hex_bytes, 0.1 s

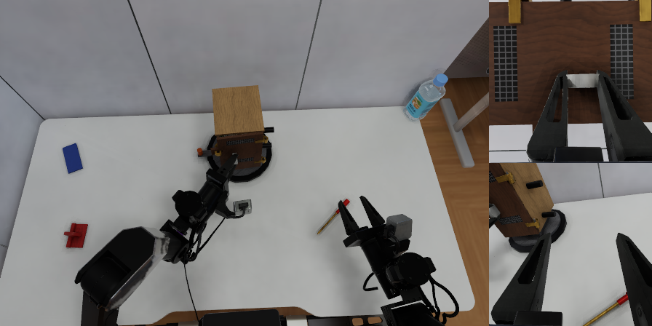R 236 700 226, -32 7 95, 92 28 29, 56. L -31 745 353, 52 1 85, -1 100 -1, 26. Camera 879, -1 91 42, 100 1 0

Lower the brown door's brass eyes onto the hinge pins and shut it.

80080080080080080068B7EC81280A7F5843809FFF
